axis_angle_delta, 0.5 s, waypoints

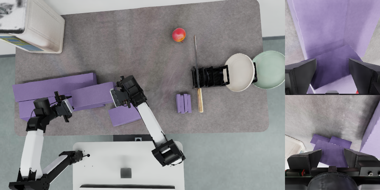R 372 9 122, 15 69 -71, -93 -14 -33, 56. L 324 266 131, 41 -30 -86, 91 14 38, 54. Camera 282 -216 1059, 7 10 -99, -3 -99 -10

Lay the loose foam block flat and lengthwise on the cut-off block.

right position: -3.3 -4.1 0.9; rotation: 0.69 0.17 0.71 4.9; gripper: 5.6
left position: -2.6 -5.9 0.5; rotation: -0.85 -0.52 0.11 2.7; gripper: 5.4
